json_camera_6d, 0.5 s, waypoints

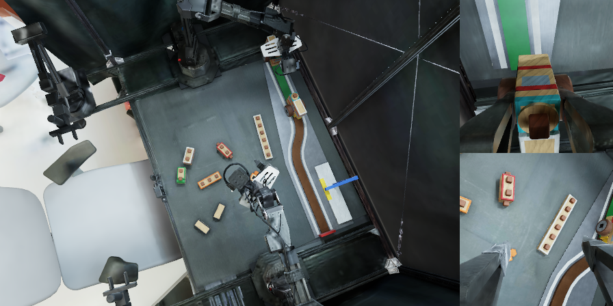R 67 56 1081, -25 -49 84, 60 -76 -26, 61. L 183 -389 1329, -4 13 99, -95 30 -8, 31. Camera 1349, 1 -20 -98
{"right": {"position": [0.067, 0.056, 1.081], "rotation": [-0.763, -0.435, -0.478, 0.597, -0.758, -0.262], "gripper": 0.061}, "left": {"position": [0.183, -0.389, 1.329], "rotation": [0.304, 0.946, -0.117, -0.952, 0.296, -0.077], "gripper": 0.031}}

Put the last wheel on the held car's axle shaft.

{"right": {"position": [0.067, 0.056, 1.081], "rotation": [-0.762, -0.436, -0.479, 0.597, -0.758, -0.262], "gripper": 0.063}, "left": {"position": [0.201, -0.391, 1.348], "rotation": [0.376, 0.915, -0.143, -0.926, 0.370, -0.070], "gripper": 0.000}}
